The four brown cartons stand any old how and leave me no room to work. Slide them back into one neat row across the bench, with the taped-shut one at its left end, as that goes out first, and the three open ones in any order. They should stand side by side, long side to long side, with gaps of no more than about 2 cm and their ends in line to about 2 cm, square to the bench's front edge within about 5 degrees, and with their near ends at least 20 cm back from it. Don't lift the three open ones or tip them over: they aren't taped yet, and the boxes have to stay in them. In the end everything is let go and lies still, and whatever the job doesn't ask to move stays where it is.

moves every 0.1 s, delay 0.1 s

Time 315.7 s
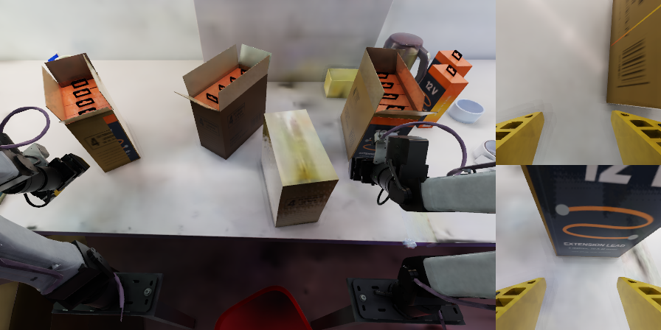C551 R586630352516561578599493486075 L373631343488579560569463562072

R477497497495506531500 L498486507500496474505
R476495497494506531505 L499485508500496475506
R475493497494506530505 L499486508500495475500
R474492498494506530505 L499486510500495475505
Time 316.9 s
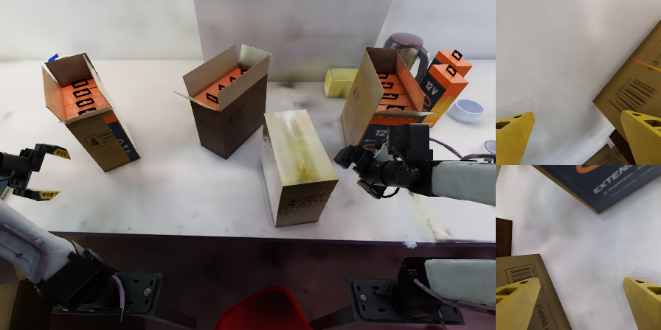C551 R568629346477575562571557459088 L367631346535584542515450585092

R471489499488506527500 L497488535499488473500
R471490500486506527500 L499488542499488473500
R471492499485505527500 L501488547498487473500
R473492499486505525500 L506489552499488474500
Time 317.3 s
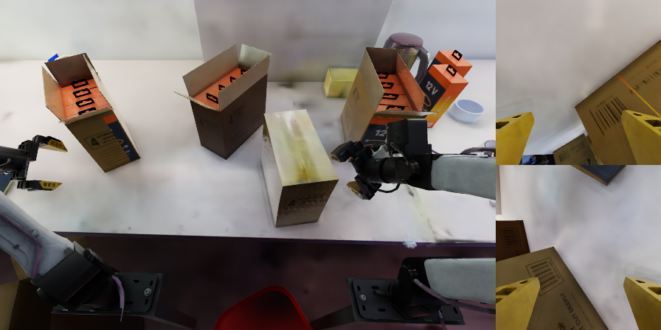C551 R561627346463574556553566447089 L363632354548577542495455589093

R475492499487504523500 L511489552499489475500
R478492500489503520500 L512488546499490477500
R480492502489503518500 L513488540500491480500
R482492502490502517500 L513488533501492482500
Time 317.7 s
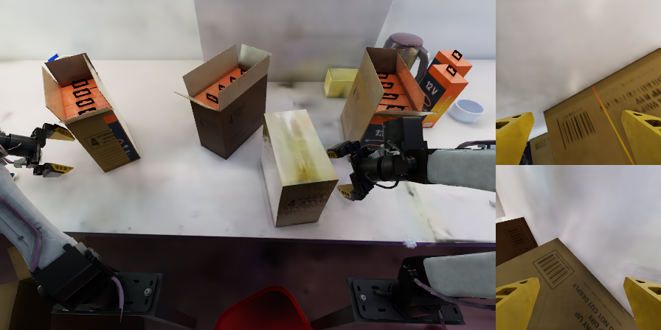C551 R556627345452573549536568436089 L364633368557570542480463591093

R483492502491501515500 L512488529502493485500
R485493502493501513500 L511488527503494487500
R488493502495501510500 L509489522503495489500
R487494503493501512500 L507489517504497491500
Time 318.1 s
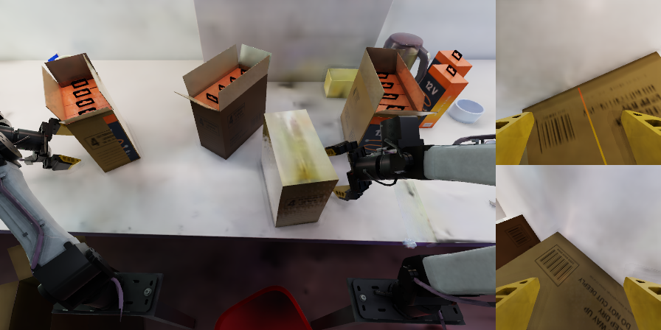C551 R553627344445571545526565429089 L366633374562566542471469591093

R486494503491501514500 L506490513505497493500
R485495503490501516500 L505490511505498494500
R485494503490501517500 L505490511506498495500
R485494503489501518500 L505490511506499495500
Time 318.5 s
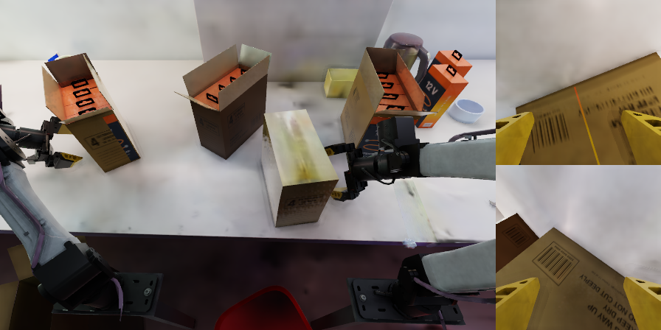C551 R550628344439568539518561422089 L366632375563565542469471591093

R487494505490501517500 L504490511506499496500
R490492506494501513500 L504491510506499496500
R492490506498500509500 L503494508505499497500
R494490506501500506500 L502497505503499498500
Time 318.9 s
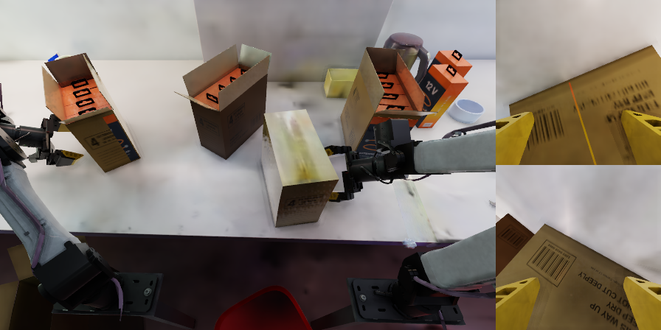C551 R548628343432565534509553416089 L367631377564562545468469589093

R495491506501499505500 L500499503
R496492506501499504500
R496493505501499504500
R497494505501499503500 L499501500
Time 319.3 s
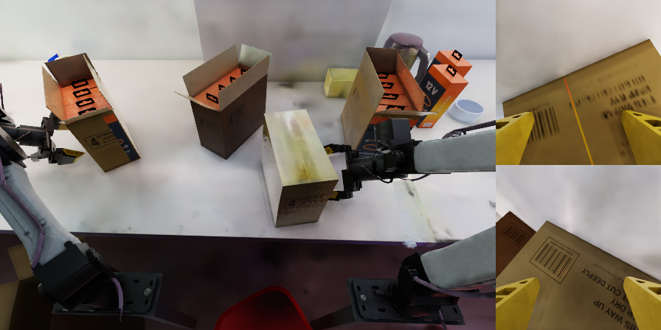C551 R547627344430563534507554416089 L368630378565560547466468588093

R498497503
R499498502
hold
hold
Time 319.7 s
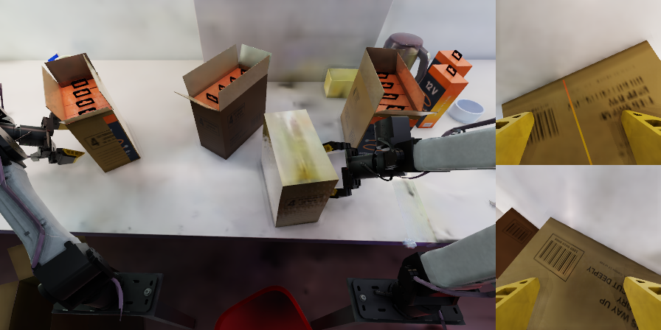C551 R546626344428561534507554416089 L368630378565560547466467588093

hold
hold
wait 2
R490500498501501499500 L505497497501493499500
R480499496502501498500 L512495494502485497500
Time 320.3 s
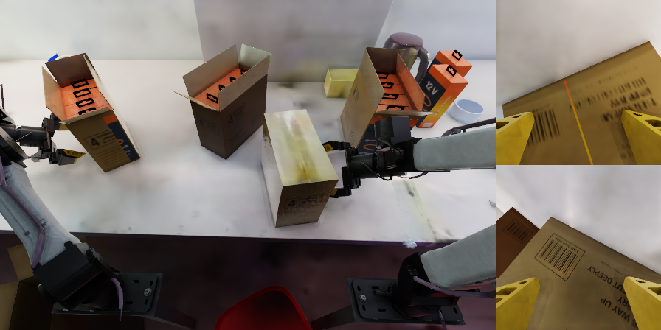C551 R546626345428560534506555416089 L368631377565560547466468588093

R473497492502499501500 L517488499504484496500
R473496487501496503500 L512476513509485500500
R473495490502497503500 L512478525511493500500
R465495489502494503500 L520480529511500498500
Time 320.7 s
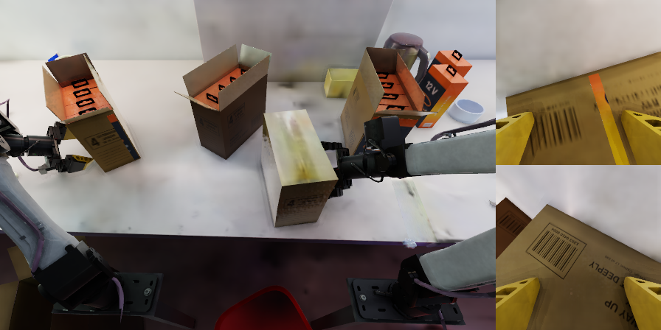C551 R540625344427560534508556417089 L375632372561559553452475584093

R453494488504492504500 L530480535511507498500
R448494487504491505500 L540480537510511498500
R456496489503492505500 L538481532509511498500
R457497490503493504500 L542484531508512496500
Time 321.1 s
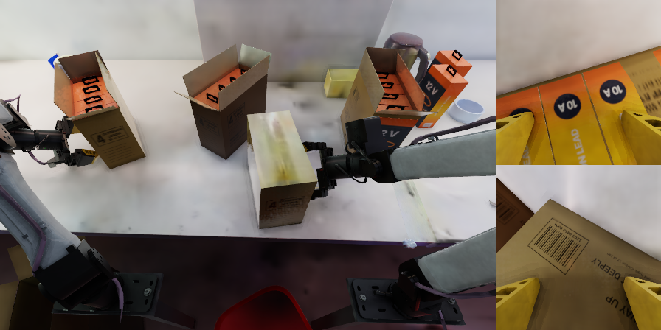C551 R528624342425558531512558420089 L380631379562557554454471584093

R456497491503494503500 L543487529507512495500
R456496492504495503500 L540490526505512495500
R451494491504494504500 L546493525504514494500
R450492492505494504500 L552494523503515493500
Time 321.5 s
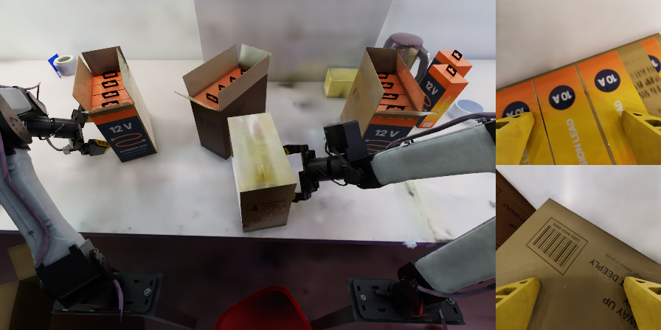C551 R517625341423557529514560421089 L389628387566556550463466587093

R454491494505495504500 L551496519502514493500
R451489495506495505500 L555496517502516493500
R449488496506496505500 L557497516501517493500
R452488496506496505500 L553498513500516494500
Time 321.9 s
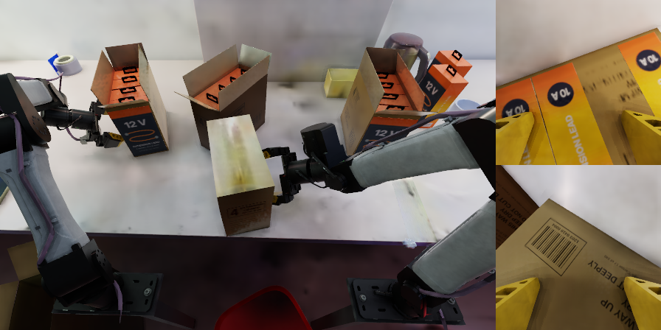C551 R505626339422556527517561423089 L400627393572554542474465590093

R450486496507494506500 L556499510499517493500
R449486496507493506500 L558498508499517493500
R452486497507493506500 L554499506499516494500
R452485496507493506500 L557498502498515494500
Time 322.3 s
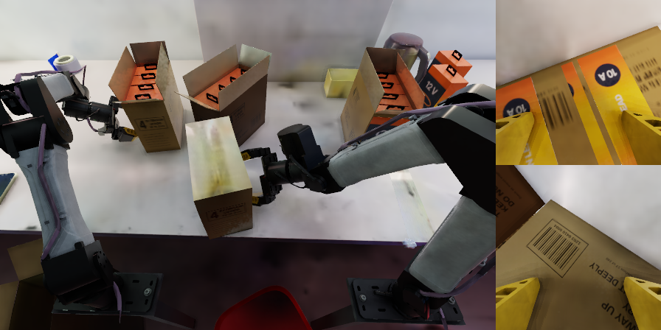C551 R493626339420555525520562425089 L412627398578553532486464592093

R454484495507493506500 L560499500498515494500
R459485495507494506500 L556500499497513494500
R460485495506495506500 L557499497497512493500
R462485494506495506500 L556497496497511492500
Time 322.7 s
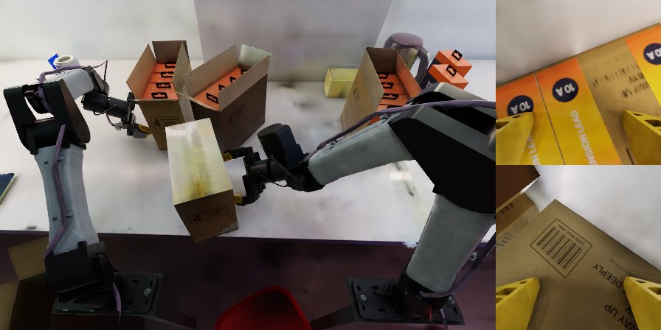C551 R482626338419554522523564427089 L424626400582553523497464593093

R464486495506496506500 L556497495496509491500
R467486495505496506500 L557497494496509491500
R475486495505497506500 L563497493496508491500
R481487495504498506500 L572496492496509491500
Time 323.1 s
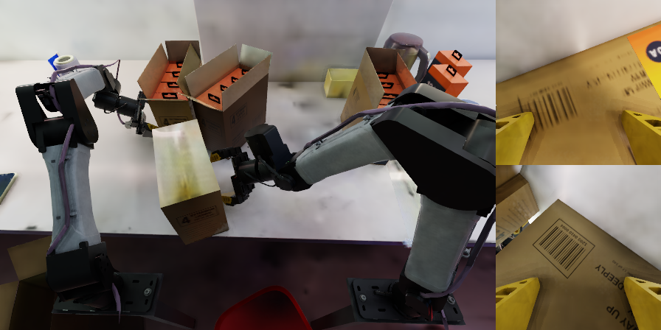C551 R476625338418553520525566429089 L431626400583552519500465593093

R496491504505501503500 L579493491496509492500
R509494513505504502500 L581489492498509492500
R509495513505504501500 L567487492499507492500
R518492514505503501500 L562484493500506492500
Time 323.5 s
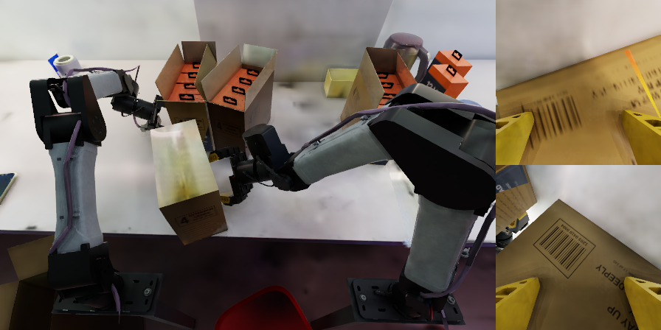C551 R475625339418553521524566429089 L445629398585551514504468595093

R526490512504502501500 L557482494500504492500
R531486496502501498500 L554481495501503493500
R532479481500500496500 L555480495501504493500
R530476469498499493500 L556480495502505493500
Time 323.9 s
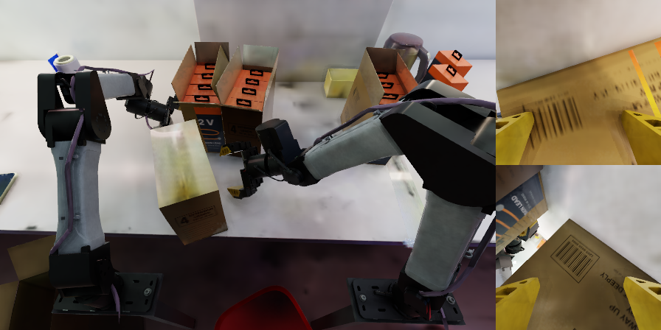C551 R483624343419553525521566428089 L455629397586550513503470595093

R534483468497500491500 L554481494502507493500
R541495471495502488500 L552481493502507492500
R548506473493503486500 L550481492503508492500
R539511480494503488500 L543481491502507492500
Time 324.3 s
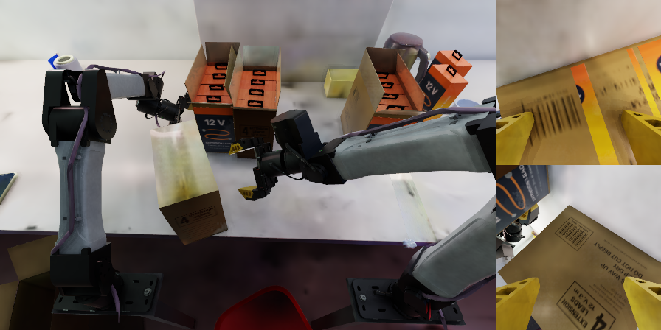C551 R491615335421556523524564427089 L463629397586549512504471596093

R542512486494505488500 L543480490503508492500
R545513488494505487500 L546478488504509492500
R552513488494506486500 L551477487505511491500
R542510490496505489500 L550477487505511491500
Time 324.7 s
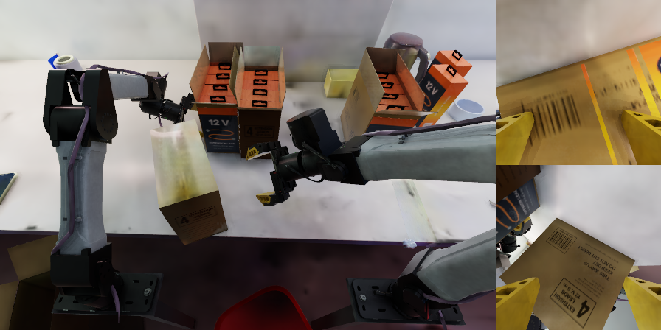C551 R503615332427564523525556421089 L465629396586549512503472596093

R542513489495505489500 L551477486505511491500
R545516490494506488500 L552477485504511491500
R552516490493507487500 L552477484504512491500
R542513491495505490500 L549477485504511492500
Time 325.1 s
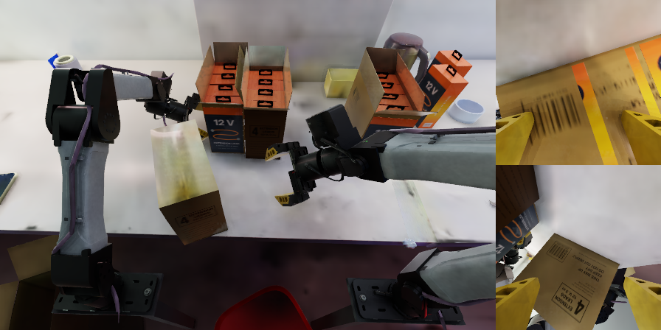C551 R515616332434571525523551417089 L469628396587548512503471596093

R541514489495505490500 L548478484504511492500
R543516488493505490500 L547478484504511492500
R550516487492507489500 L547478484504511492500
R539513488493505491500 L545478484504511492500
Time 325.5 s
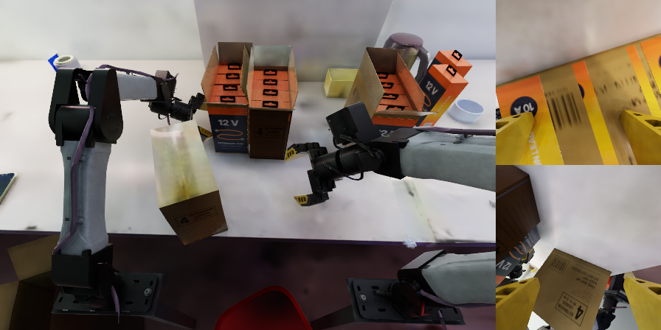C551 R527618333441576526519545413089 L473628396587548511504471596093

R538512485492505492500 L542478484504511492500
R540513484491505492500 L540478484504511492500
R548512486490508492500 L538479485505511492500
R537510486492505494500 L538479485505511492500
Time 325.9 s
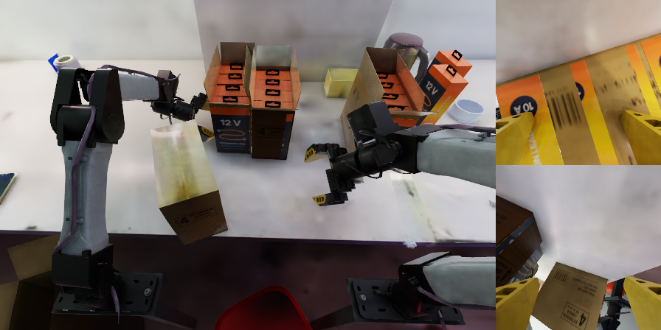C551 R539619333448581527512538408089 L474628396587547511504472596093

R535508483491504495500 L527482489504509494500
R536506484490505497500 L517485493504506497500
R543504485489508497500 L507488497504504499500
R532502487492505497500 L507488497505504499500
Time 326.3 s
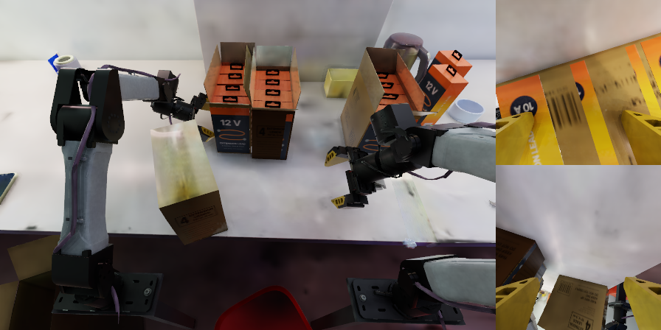C551 R552621332453585525503530405089 L474628396587547511504472596093

R529499488492504499500 L497491501505502501500
R532499488490505501500 L486493506504499503500
R540499490489508502500 L477496510504496505500
R542498490489508504500 L473493511504496505500
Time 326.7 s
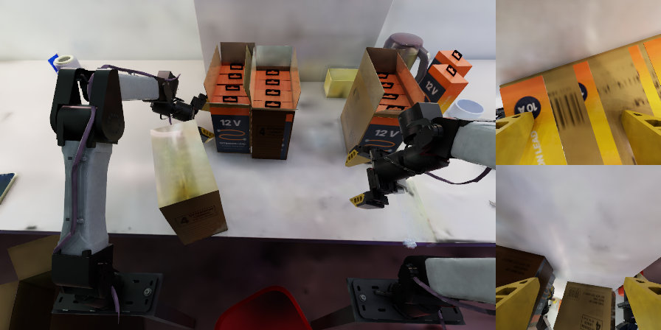C551 R564621332456586525491524403089 L474628395587548509505472596093

R538497490489507506500 L469490511505497504500
R537495491490507507500 L470486510505499503500
R521497490492503506500 L479487508505500502500
R520496492493502507500 L476488506509502501500
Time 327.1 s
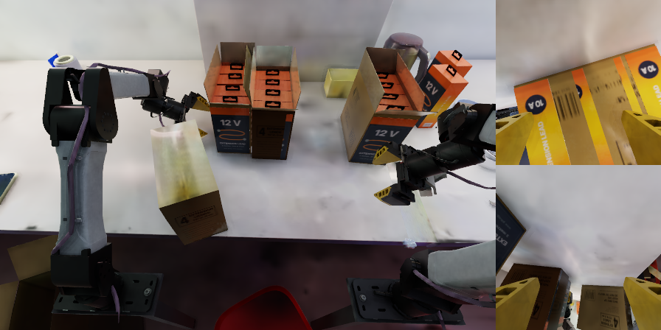C551 R580619334455586525476516404089 L466627397585550513502471596093

R522496496494502508500 L470492503511503501500
R531495501494504510500 L461490504515504500500
R522496498496502507500 L468489505513503499500
R517496500497500508500 L467486506515504498500
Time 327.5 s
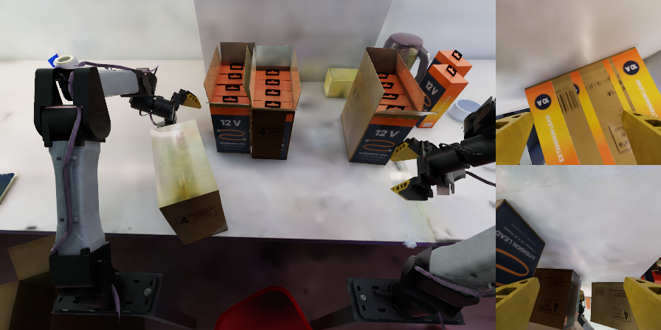C551 R592618337452584527468512406089 L456626398585551516504464593093

R517497503497499509500 L468486505516504498500
R525497510497501510500 L463486505518505497500
R518499504497501508500 L472491504514504497500
R513499506498499508500 L468491504515503497500
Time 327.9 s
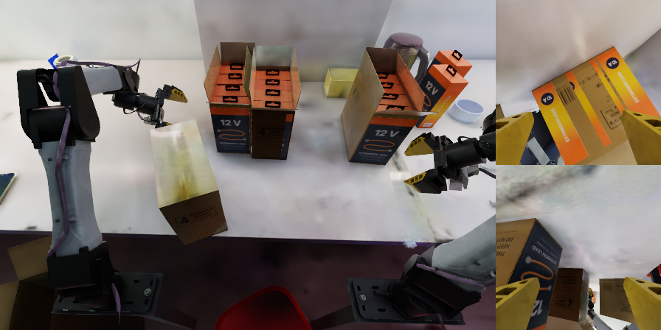C551 R602618342449581529464511407089 L446622400585548521505452587093

R512500510499497509500 L467491502516503497500
R518502519499497509500 L463489503518502496500
R512503511499498508500 L470491503515502497500
R508503512499497507500 L468491503515501497500
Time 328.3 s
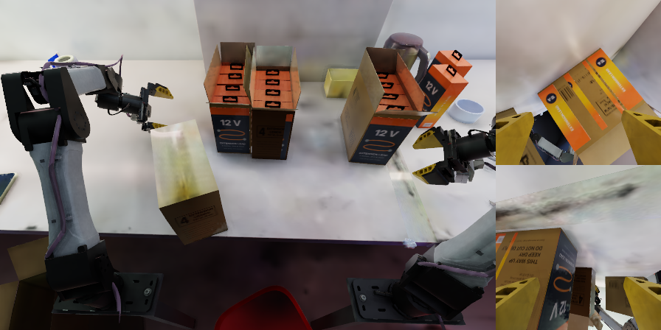C551 R610619349445578531464512408089 L435619400586543526505441580093

R505503516499496508500 L468490503516501498500
R510506526500495507500 L463488503518500498500
R504506517499495507500 L471490503515500498500
R498506517499494507500 L472491502514500498500
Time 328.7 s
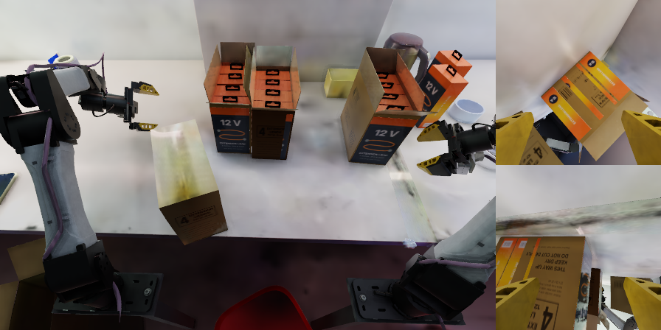C551 R618621358443575533465514408089 L425617401586539533504431572093

R494506521500493507500 L475492502513500499500
R495508531501492506500 L472492502514500499500
R491508521500493506500 L479493502512500499500
R487508520499492506500 L485495502509500499500
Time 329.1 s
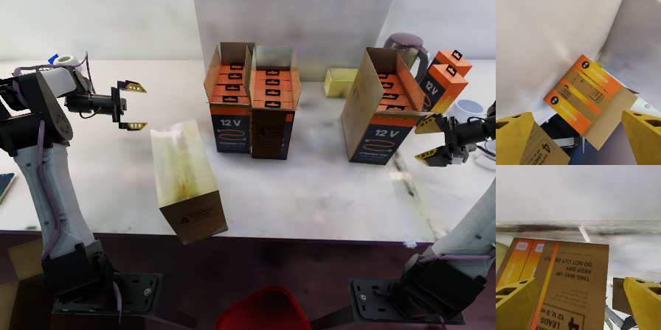C551 R621624369441573534469519407089 L417615401586536537503424565093

R485506520500492505500 L494497502506500498500
R487506525501492504500 L499497502504501498500
R484508521500492505500 L499498502504501498500
R484507515499493505500 L499498502503501498500
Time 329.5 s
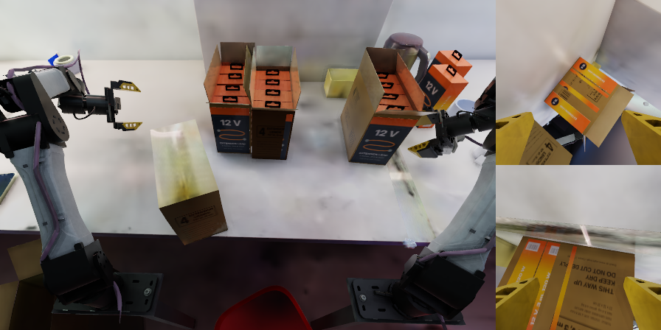C551 R622626379439571534475524406089 L414614401585534539503422562093

R484506510498494505500 L499499502503501499500
R484504505498495505500 L500499502
R485503503498495505500
R485504502498496504500
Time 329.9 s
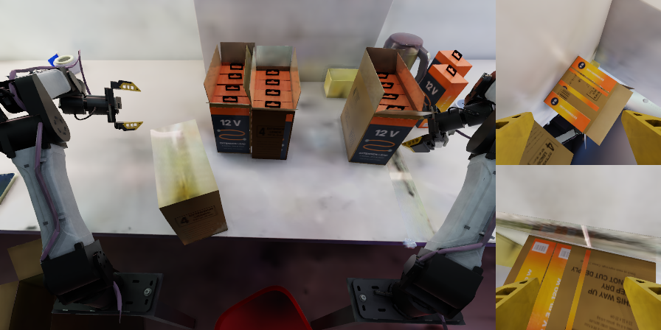C551 R620627385437570534479527406089 L414614402586532539503420560093

R486504502497496504500
R486505501497496504500
R487505503498496504500
R486505500497496504500
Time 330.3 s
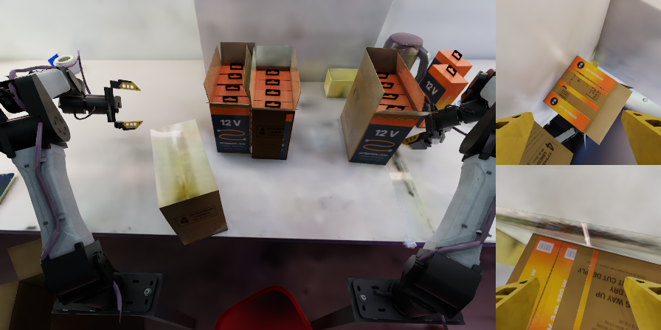C551 R620627388437570534481529406089 L414614402586532539503420559093

R487505496496497504500
R487504494496497504500
R488504493495497504500
R488504493495497504500
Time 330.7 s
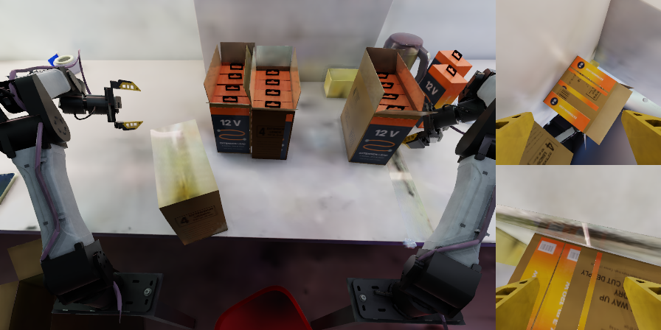C551 R619628389437569534482530406089 L414614402586532539503420559093

R488504493495498504500
R489504493496498504500
R492503495497499503500
R496502496
